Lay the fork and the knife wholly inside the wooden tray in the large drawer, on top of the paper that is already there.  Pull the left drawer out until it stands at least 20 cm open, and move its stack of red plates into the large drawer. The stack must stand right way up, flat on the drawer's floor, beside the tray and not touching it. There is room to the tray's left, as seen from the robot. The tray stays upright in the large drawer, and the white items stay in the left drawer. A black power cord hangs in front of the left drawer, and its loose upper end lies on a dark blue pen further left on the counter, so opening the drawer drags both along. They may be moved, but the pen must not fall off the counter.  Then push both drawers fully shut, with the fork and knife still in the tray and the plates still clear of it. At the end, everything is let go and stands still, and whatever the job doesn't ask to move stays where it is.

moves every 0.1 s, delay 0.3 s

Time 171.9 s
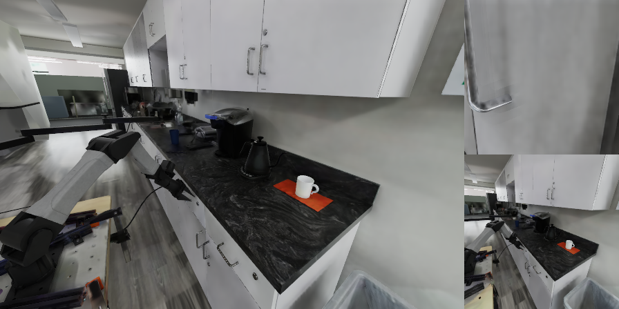C521 R452641440559571539558429541025

R455462470498502510518
R461469466495503511523
R463481460491503512511
R468495460489502511512
R472503462488501509500
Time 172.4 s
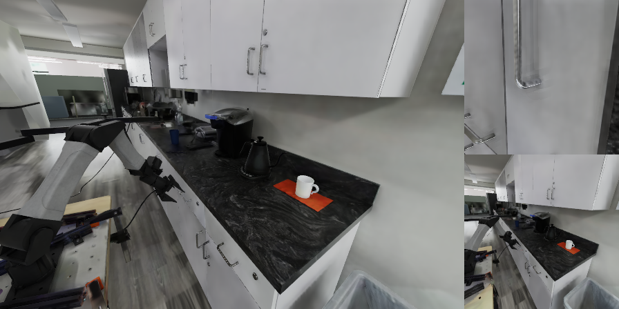C521 R438632432554573541560432542060

R479507469490501507500
R484505475492501505500
R487502480494501504500
R488500482495501503500
R489500483495500503500
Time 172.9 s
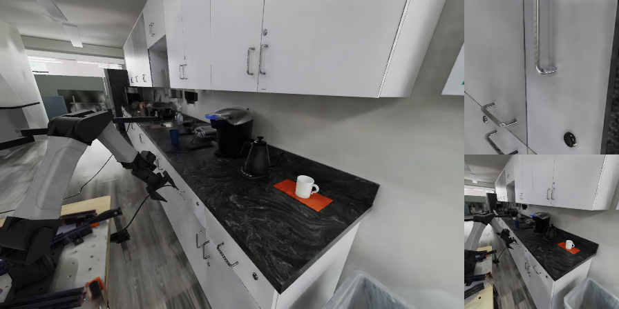C521 R431628426549579537566438544073

R489499484495500503500
R490500487496500502500
R493500492497500502500
R497501494
R500502496
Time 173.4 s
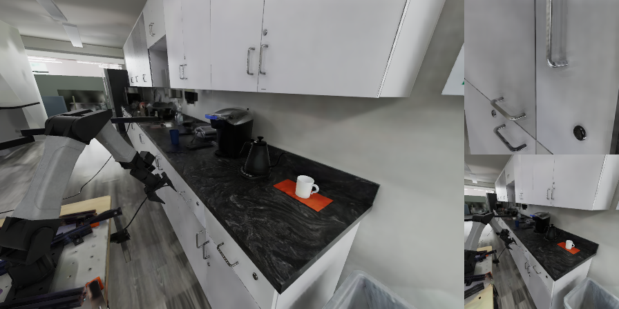C521 R429628423547581535567441545073

R501501498
hold
R502499501
R502499501
R502499501
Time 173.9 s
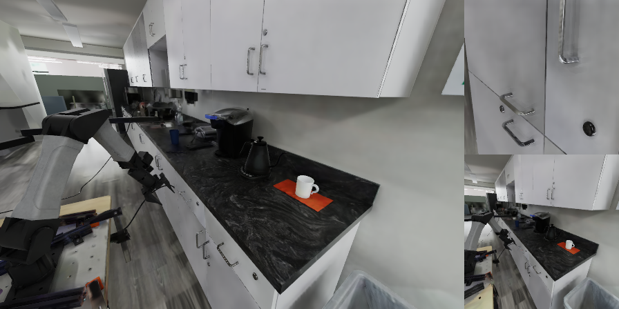C521 R428628421546583533568444547073

R501499502
R500499502
R500499502
R501499502
hold
